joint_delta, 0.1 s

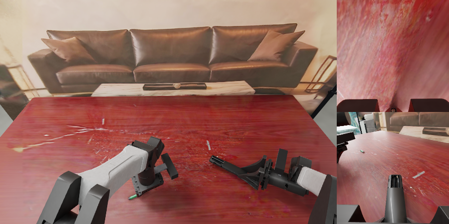R joints -30 131 84 -34 -79 -76, 442 -294 33, 51 84 -20, 84 -53 -8, 33. L joints -22 125 92 -56 0 43, 366 108 12, 1 -1 -100, -90 -43 -1, 8. Camera 81 -7 703, 73 1 -69, 1 -100 0

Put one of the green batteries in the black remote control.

R533395379632510591487 L501463540447503482492
